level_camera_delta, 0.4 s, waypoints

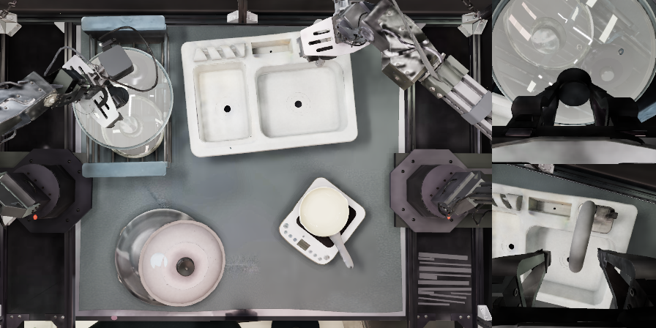R 154 751 242, -19 97 17, 95 14 26, 54. L -270 813 164, 24 96 15, -58 2 81, 31. Camera 959, 1 100 2, 100 -1 0

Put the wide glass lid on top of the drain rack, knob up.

R501497500500500500501 L499512506500500503469
